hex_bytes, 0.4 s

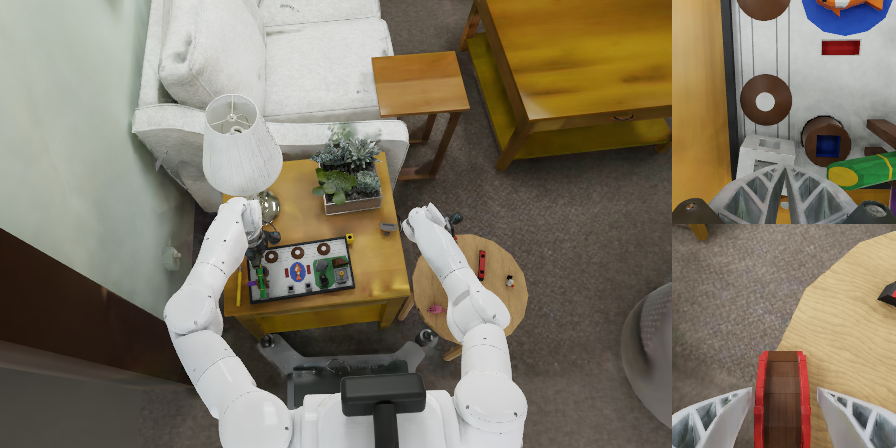R 356 1386 560, 44 87 22, 44 1 -90, 45. L -253 1338 481, 0 100 0, 15 0 -99, 0. Camera 1433, -1 92 40, 100 1 0

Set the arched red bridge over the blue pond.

7F88028207FD7F37F9D2881181881D800800800FFF
